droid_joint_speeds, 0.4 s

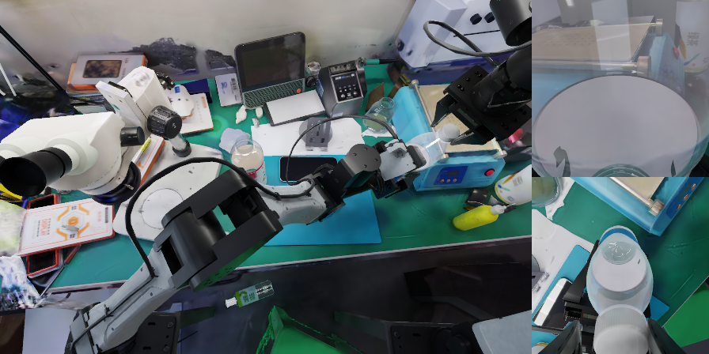R joints 6 103 109 -89 0 58, 346 -268 228, 13 1 -99, -77 -63 -11, 41. L joints -56 145 95 41 10 8, 356 -266 87, 40 -90 -16, -92 -39 -11, 63. Camera 78 31 596, 42 2 -91, 4 -100 -1

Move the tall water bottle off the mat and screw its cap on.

[0.00, 0.00, 0.00, 0.00, 0.00, 0.00, 0.57, 0.00, -0.01, -0.01, 0.01, 0.00, 0.00, 0.46]
